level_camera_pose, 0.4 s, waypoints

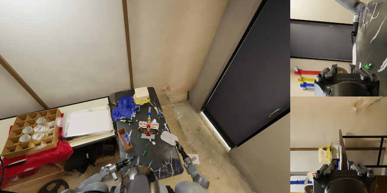R 350 1396 572, -41 -1 91, -1 100 0, 30. L -76 1276 377, 88 1 47, 4 100 -8, 31. Camera 1398, 1 75 66, 100 -1 0
R587849393459499591499600500030 L481819344588501547504600492031

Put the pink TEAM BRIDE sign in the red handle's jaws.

R587849394459500591500600500000 L481819344588501547504600492032
